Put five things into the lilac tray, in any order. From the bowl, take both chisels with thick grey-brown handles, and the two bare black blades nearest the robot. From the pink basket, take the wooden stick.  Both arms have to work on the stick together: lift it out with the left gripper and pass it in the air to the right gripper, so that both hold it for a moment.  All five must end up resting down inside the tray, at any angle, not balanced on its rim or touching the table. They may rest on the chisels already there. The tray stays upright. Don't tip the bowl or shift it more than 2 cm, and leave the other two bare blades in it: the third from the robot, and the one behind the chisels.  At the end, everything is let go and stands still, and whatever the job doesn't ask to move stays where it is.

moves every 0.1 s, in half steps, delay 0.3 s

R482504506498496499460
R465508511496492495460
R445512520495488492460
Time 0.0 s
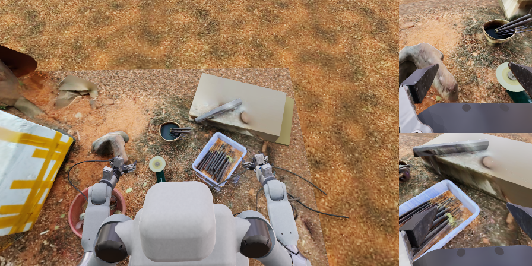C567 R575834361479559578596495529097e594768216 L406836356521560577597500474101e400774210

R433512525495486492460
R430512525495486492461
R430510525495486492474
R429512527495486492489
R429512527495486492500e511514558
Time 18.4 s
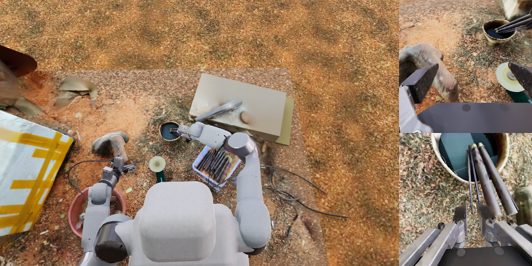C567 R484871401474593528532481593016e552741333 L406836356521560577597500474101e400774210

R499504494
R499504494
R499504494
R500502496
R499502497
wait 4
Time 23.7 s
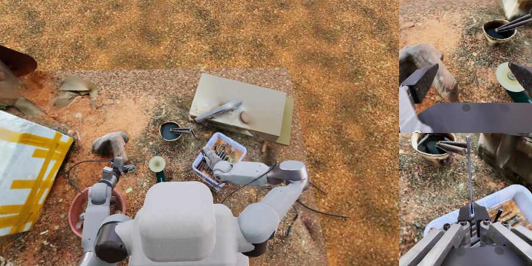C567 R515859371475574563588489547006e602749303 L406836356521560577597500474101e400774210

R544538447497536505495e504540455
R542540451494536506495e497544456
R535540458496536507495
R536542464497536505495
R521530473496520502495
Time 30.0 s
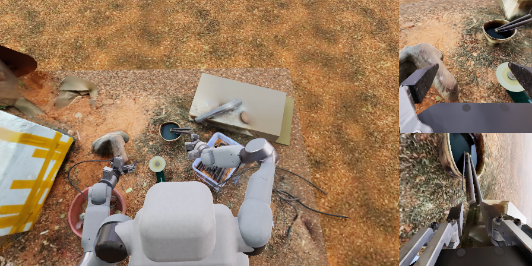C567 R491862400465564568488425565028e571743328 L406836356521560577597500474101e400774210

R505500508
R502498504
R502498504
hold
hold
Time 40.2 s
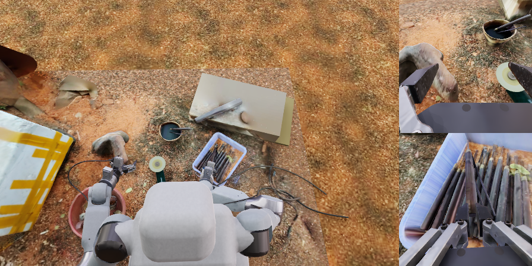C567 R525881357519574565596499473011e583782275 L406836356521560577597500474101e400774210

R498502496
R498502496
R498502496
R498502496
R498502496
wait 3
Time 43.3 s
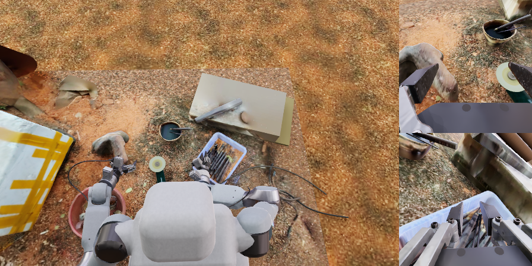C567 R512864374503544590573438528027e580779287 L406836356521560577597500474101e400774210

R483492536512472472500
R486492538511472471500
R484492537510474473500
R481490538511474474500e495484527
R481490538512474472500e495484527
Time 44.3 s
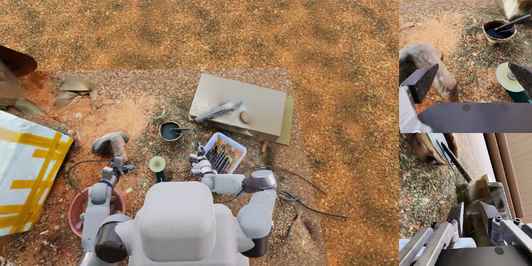C567 R501860391475531592519409536027e578770303 L406836356521560577597500474101e400774210

R486492538511474474500
R484498537512472472500
R486506531511474474500
R496506521508486484500
R500508516506488487500
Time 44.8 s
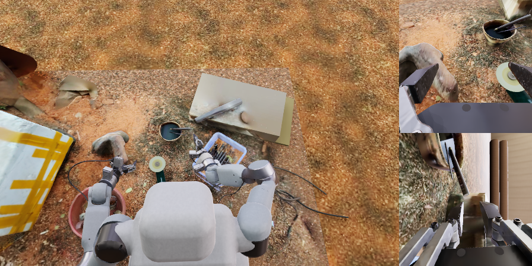C567 R495859399460530587488405528027e575764312 L406836356521560577597500474101e400774210

R495512511506486487500
R500510516506488487500
R499510513506490487500
R498506511505492491500
R498506511505492491500
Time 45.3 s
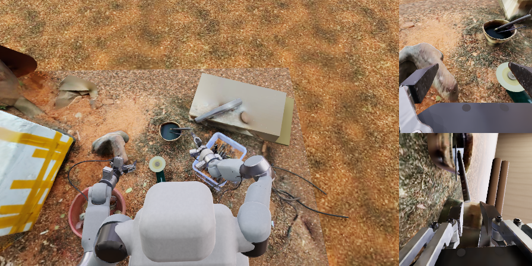C567 R494862403453532583473406521027e571762316 L406836356521560577597500474101e400774210

R498508511505490489500
R498506511504492490500
R501498510e502504497
R502498504e506504494
R506500501
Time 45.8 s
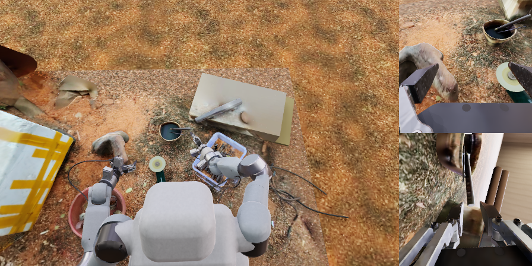C567 R493865404450533580465408516027e568762317 L406836356521560577597500474101e400774210

R503502499
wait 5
R494506513
R487510525
R490506520
R495506520
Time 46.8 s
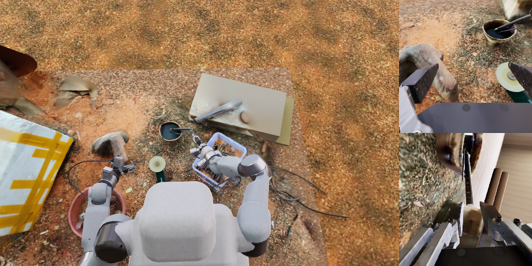C567 R492865406449533580464408515027e567763316 L406836356521560577597500474101e400774210

R493510519
R489506519
R492506516
R499504513
R496504510e493512489
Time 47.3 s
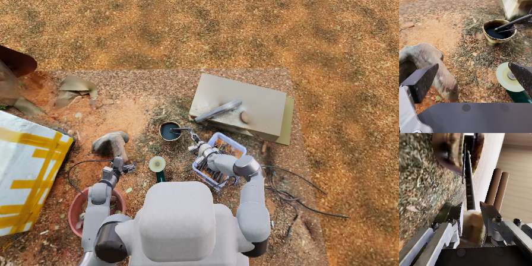C567 R489867410449533580464408515027e561765316 L406836356521560577597500474101e400774210

R495504511e491514488
R494504513
R494502513
R496502507
hold
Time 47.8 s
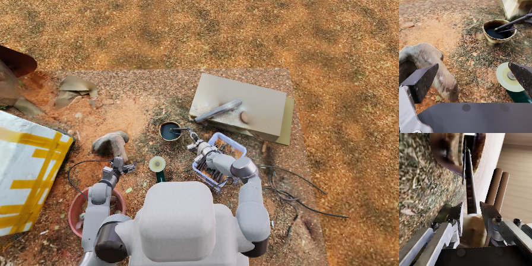C567 R488868413449533580464408515027e558768315 L406836356521560577597500474101e400774210

hold
hold
hold
R500500500499500502473
R500502500499500502473
R504492498500502500483
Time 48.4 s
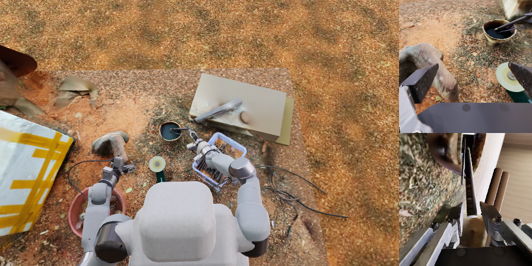C567 R487868414450533580464408515027e557768314 L406836356521560577597500474101e400774210

R505482496500502500491
R506462494501500503491
R506448494503500507491
R506436483505498519491
R503430472505498531491
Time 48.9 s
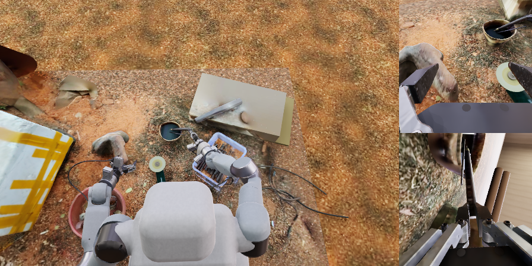C567 R489864413450532580465408515010e563766315 L406836356521560577597500474101e400774210

R508442475502500527491e553500479
R505456480502500520491e541504478
R499476486502500513491
R497490493
R497496498
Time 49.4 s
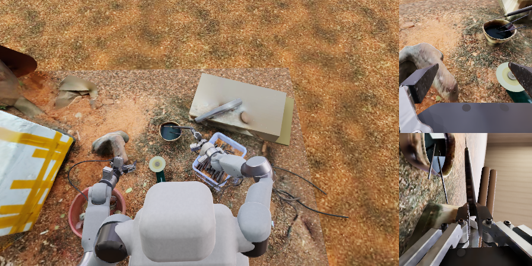C567 R492852408445520581482402512010e573763314 L406836356521560577597500474101e400774210

R497496501
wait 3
R505500491496506502491
R510502483491514506491
R519508469485522512491
R521510459481526516491
R523510455480528518491
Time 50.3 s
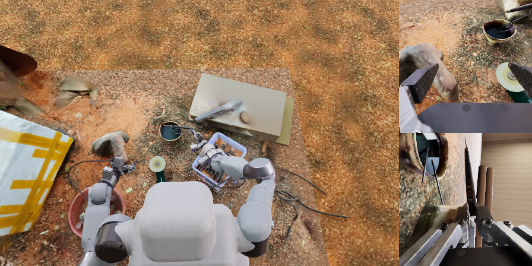C567 R493850407448520583486402515010e576764311 L406836356521560577597500474101e400774210

R520508456480530518491
R520508456480530518491
R520508456480530518491
R523508455480530518491
R523508455480530518491
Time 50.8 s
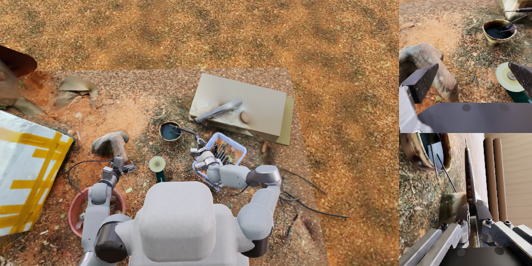C567 R499853397467529590507406532010e582767304 L406836356521560577597500474101e400774210

R522508457481528519491
R522508457485528521491
R523510458486530522491
R524514456485530524491
R526514457485530524491
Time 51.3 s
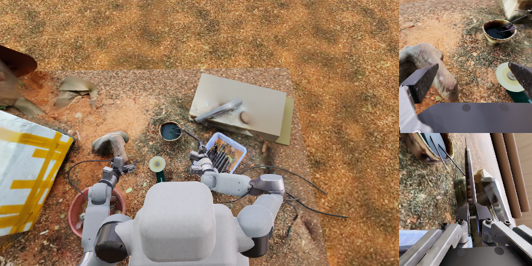C567 R506855387486540591532415542010e585772294 L406836356521560577597500474101e400774210

R525512459485528524491
R525512459486528522491
R525512459486530522491
R523514458485530524491
R521512459487528525491
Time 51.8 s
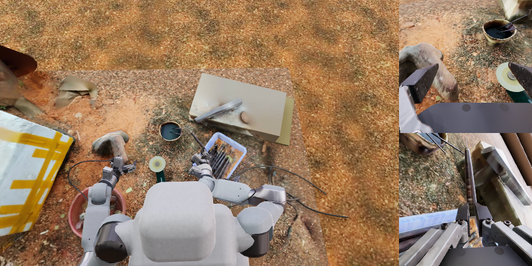C567 R513859377501550587560430539010e586777284 L406836356521560577597500474101e400774210

R520514463490528524491
R522518464492530525491e500508474
R518520467493530526491e496508476
R514520469494528525491
R517524468494530525491
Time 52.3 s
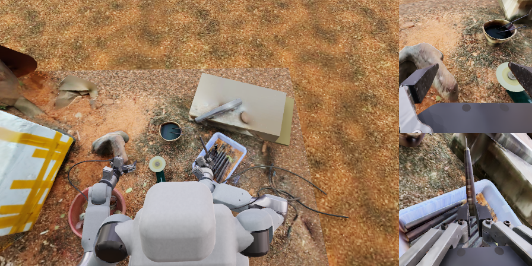C567 R520863367512560579582449526010e586781274 L406836356521560577597500474101e400774210

R517524468493530526491
R517524468493530526491
R519522469494528525491
R514528473496528526491
R511534478497528524491
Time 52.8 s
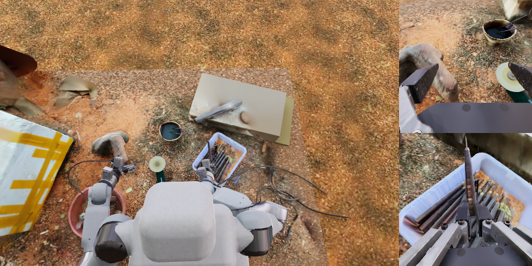C567 R525868360517567572596471504010e585783267 L406836356521560577597500474101e400774210

R507526485498518515491
R507524488498514511491
R507524493499514513491
R505524491497512512491
R507520493499512509491e489508479
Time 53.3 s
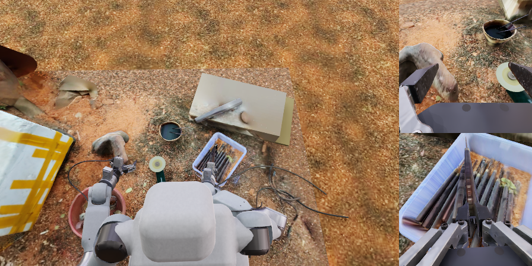C567 R527874355519572567598488485010e583785260 L406836356521560577597500474101e400774210

R502516492500510507491e486508480
R502518489498508508491
R504516493498508508491
R505516496500510507491
R501512494500506504491
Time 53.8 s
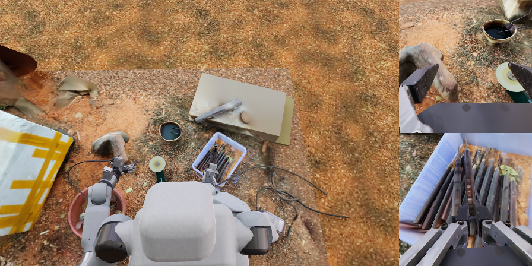C567 R528879354519574564597498474010e581786257 L406836356521560577597500474101e400774210

R501508494
R499504497
hold
hold
hold
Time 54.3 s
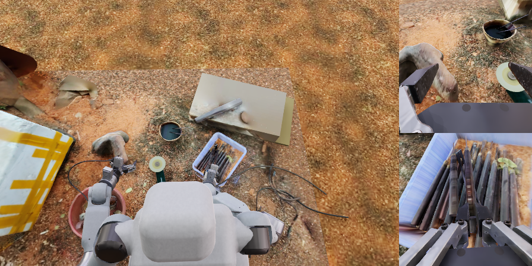C567 R529880353519575564596500471010e580787256 L406836356521560577597500474101e400774210

hold
R499502497499500502536
R501500498499500502536
R501482498501500503530
R501466498502498504511
R494436494504496509500
R491412492505496515500
R471402487508494521500
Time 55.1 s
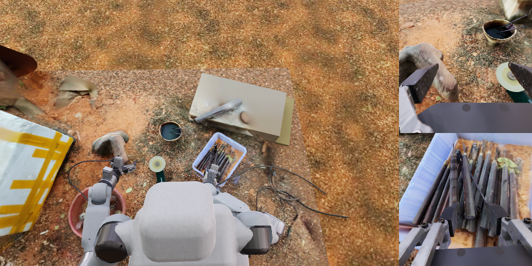C567 R529878353517575564596502472044e583785255 L406836356521560577597500474101e400774210

R454404479510492525500
R437410469512492531500e532476452
R431414467512492533500e525478447
R430418464512490533500
R435418465513490532500
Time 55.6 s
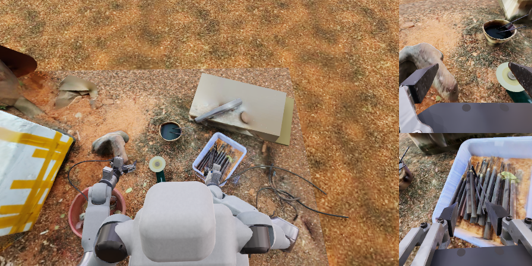C567 R521856349500572570595522478044e593779248 L406836356521560577597500474101e400774210

R437420466512492531500
R435422465510492530500
R451442472507492523500
R468462480504494517500
R486482492503498507500e499498486
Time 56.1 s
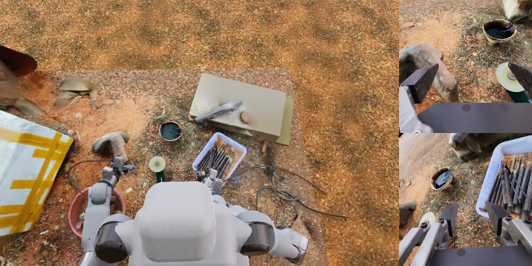C567 R504836341476560576586550489044e599774239 L406836356521560577597500474101e400774210

R493494496e494502487
hold
hold
hold
L494506487498496499500e505496489
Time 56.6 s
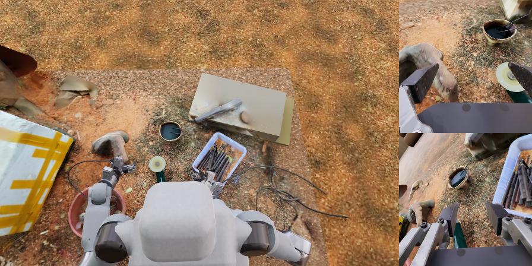C567 R500832338470556577583556492044e600772236 L406836356521560577597500474101e401773207

L472518450494482494500e515482460
L443536397486464489500e529460422
L417550344477452488500e541436394
L400550300470444491500e549410382
L390540271467440496500e552390381
L393524261467442501500e551380393
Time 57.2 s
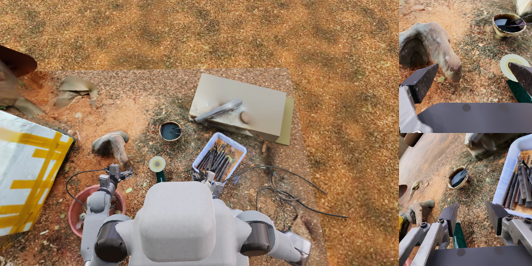C567 R500832338470556577583556492044e600772236 L396842338508566575600492497101e406765196

L406506274467450503500e547382416
L428492315472462504500e537400440
L455488386483478504500e523436467
L483492455493492503500e508472486
L498496492
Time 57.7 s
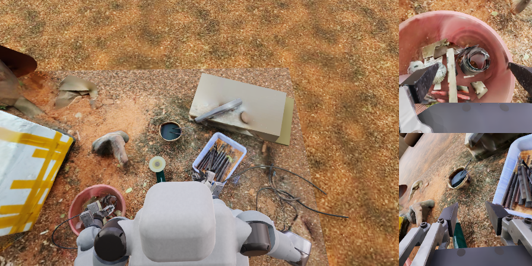C567 R500832338470556577583556492044e600772236 L371848283477584550589497545101e416743174

hold
hold
hold
hold
L497522501500500500460
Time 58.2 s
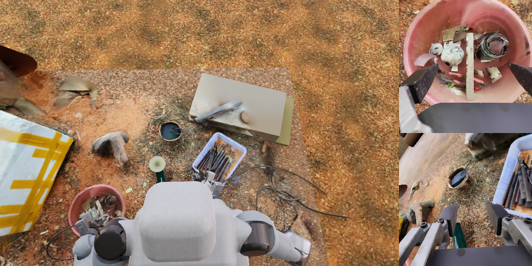C567 R500832338470556577583556492044e600772236 L369847277474585547587500549101e418737171

L494542506500500500460
L494562510499502497460e453522523
L493572512499504497469e447526529
L492566505497504501481
L496562502498500499491
L496556507
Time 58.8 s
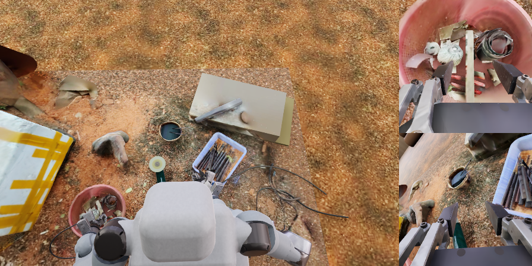C567 R500832338470556577583556492044e600772236 L367858279476585547588499547048e413742175

L495544504
L499536502
L498532503
L501528503
L498522503
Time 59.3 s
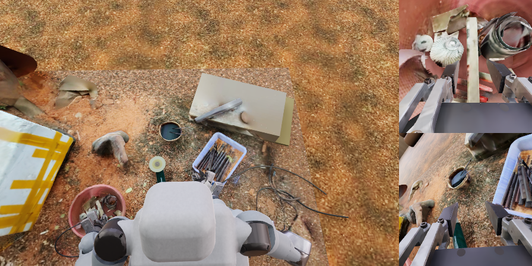C567 R500832338470556577583556492044e600772236 L366869280476585547588499547043e410748179

L501518503
L501514503
L501514503
L498516503
L500516504
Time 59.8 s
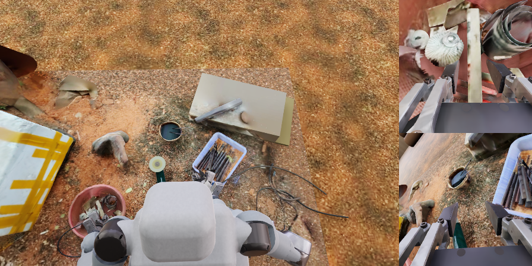C567 R500832338470556577583556492044e600772236 L366874280476585547588499547043e410752181

L501510503
L501504503
hold
hold
hold
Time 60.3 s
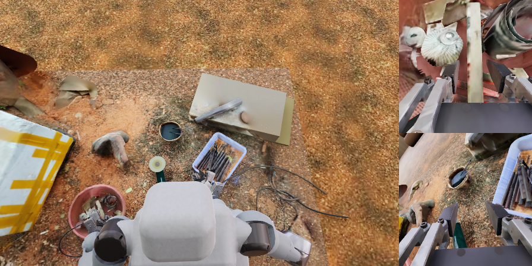C567 R500832338470556577583556492044e600772236 L366877280476585547588499547043e409753182

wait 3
L500500500500502500460
L500500500500502500460
L499500497500500500469
L499502497500500500485
L499502497500500500485
L500502496500500500485
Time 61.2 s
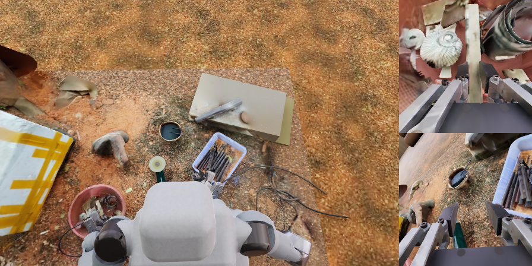C567 R500832338470556577583556492044e600772236 L366877281476585547589499546016e409753182

L499488497
L497472501
L493444507
L492424514
L490402517
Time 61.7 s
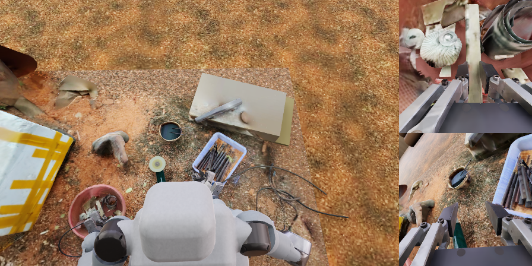C567 R500832338470556577583556492044e600772236 L366875281477585547589498546016e409751181

L491390518
L492382521
L495382523
L510392541e469450493
L525402555e457464504
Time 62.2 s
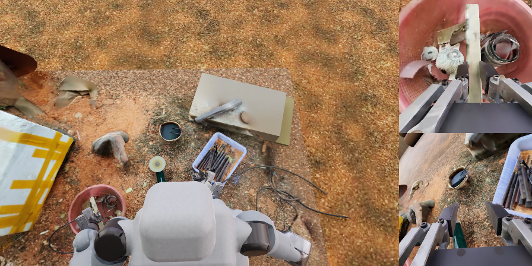C567 R500832338470556577583556492044e600772236 L365852284477585547588498547016e407742177

L541410567
L543414568
L536428564e460502523
L525444551e446486523
L512472519
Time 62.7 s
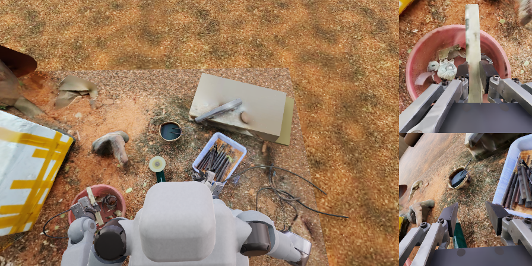C567 R500832338470556577583556492044e600772236 L371829296476586546588499547016e402736177

L504490505
hold
hold
L505506503e501508503
L519522514502500492490e504524509
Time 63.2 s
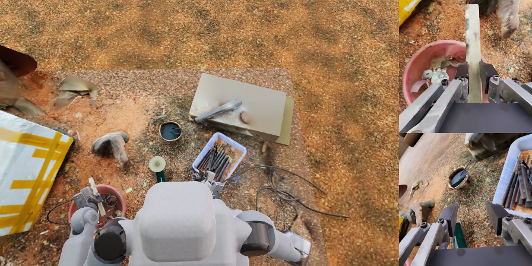C567 R500832338470556577583556492044e600772236 L374822302477585548589498546016e397737180

L546544533507502481490e507546516
L568564549510502473490e509566527
L595576570512504465490e512584542
L625580591513510459490e513598555
L652578607516514456490e515606570
L678568619519518453490e518606586
